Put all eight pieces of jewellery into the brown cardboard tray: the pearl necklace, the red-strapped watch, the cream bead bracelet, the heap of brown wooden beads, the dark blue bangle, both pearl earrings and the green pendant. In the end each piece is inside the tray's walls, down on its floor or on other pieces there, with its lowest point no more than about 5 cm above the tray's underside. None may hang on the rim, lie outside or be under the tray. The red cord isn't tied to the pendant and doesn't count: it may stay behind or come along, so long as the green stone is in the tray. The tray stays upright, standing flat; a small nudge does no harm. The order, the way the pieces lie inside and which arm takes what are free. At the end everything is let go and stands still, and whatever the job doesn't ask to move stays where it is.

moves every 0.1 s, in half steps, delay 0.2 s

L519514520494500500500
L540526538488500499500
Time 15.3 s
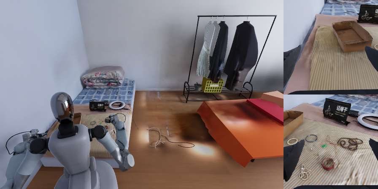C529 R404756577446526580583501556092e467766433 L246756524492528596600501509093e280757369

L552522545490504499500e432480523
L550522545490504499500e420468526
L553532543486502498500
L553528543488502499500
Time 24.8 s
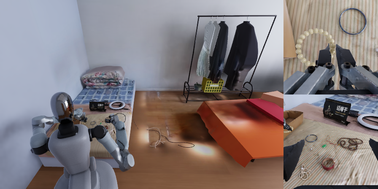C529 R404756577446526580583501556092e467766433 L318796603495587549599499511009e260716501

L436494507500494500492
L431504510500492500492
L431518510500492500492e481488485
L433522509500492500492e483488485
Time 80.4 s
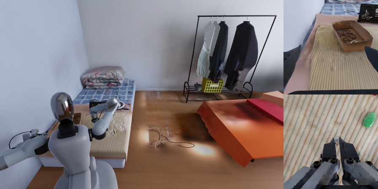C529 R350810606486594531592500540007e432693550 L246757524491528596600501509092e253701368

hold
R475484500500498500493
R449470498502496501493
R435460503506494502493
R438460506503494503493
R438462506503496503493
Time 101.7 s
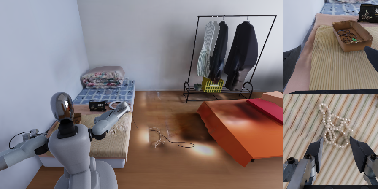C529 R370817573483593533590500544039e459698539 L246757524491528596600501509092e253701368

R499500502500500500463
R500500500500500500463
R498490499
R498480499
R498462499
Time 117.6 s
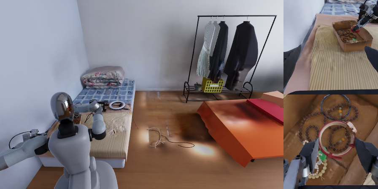C529 R279801620457583536565500576052e384706549 L246757524491528596600501509092e253701368

R495518503
R495516503
R495516503
R497516503
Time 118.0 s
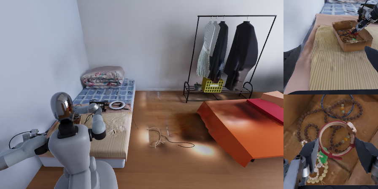C529 R278805620457583536565500576052e382710548 L246757524491528596600501509092e253701368

R496512499
R497504497498500501514
R496498499498500501513
R498498499500500500511
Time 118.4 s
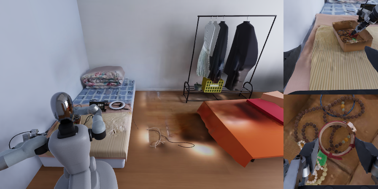C529 R278808621458583536565500576052e382713548 L246757524491528596600501509092e253701368

hold
hold
hold
hold
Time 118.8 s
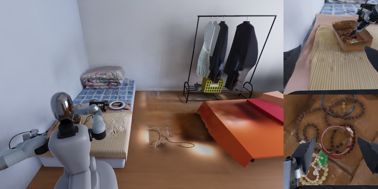C529 R278807621457583536565500576063e383712548 L246757524491528596600501509092e253701368

hold
R510464486
R520428470
R518400465499498502505
R509402459500496500505
R505404458500498500516
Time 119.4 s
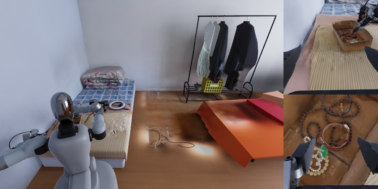C529 R281799618458583536566500575064e388707550 L246757524491528596600501509092e253701368

R504402462500498500513
R505402466500498500521
R505402468502498501515
R501440480502498501510e512454493
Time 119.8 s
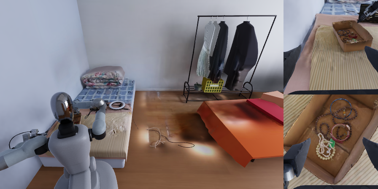C529 R283777610458583536565501576082e397694551 L246757524491528596600501509092e253701368

R500478494e501474496
R504504501
hold
hold
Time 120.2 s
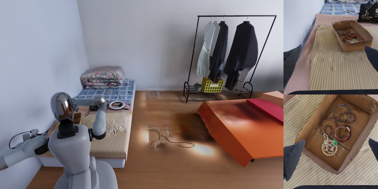C529 R283769607457583536565500576091e399688550 L246757524491528596600501509092e253701368

hold
hold
hold
hold
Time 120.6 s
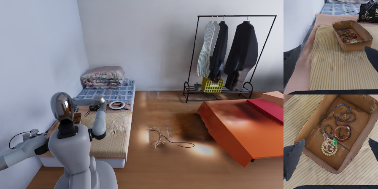C529 R283770607457583536565500576091e399688550 L246757524491528596600501509092e253701368

hold
hold
hold
hold
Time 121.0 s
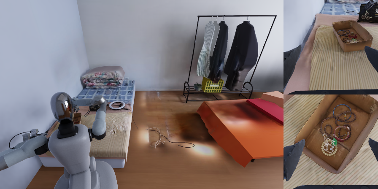C529 R283770607457583536565500576091e399688550 L246757524491528596600501509092e253701368

hold
hold
hold
hold
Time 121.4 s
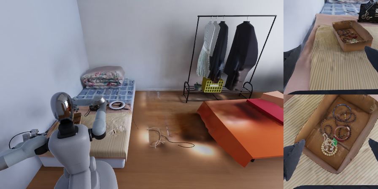C529 R283770607457583536565500576091e399688550 L246757524491528596600501509092e253701368

done
